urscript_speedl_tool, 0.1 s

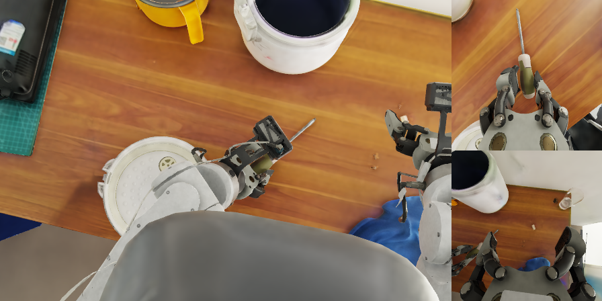R 319 832 208, 7 60 79, 100 -1 -8, 121. L 68 1003 154, 51 79 34, 56 0 -83, 28. Camera 1048, 0 98 18, 100 0 0

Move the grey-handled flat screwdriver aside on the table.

speedl(in_tool([0.000, 0.000, 0.000, 0.00, 0.00, 0.00]), a=5) # right
rq_move(0) # right
speedl(in_tool([0.021, -0.100, 0.022, 0.00, 0.00, 0.00]), a=5) # left
rq_move(255) # left
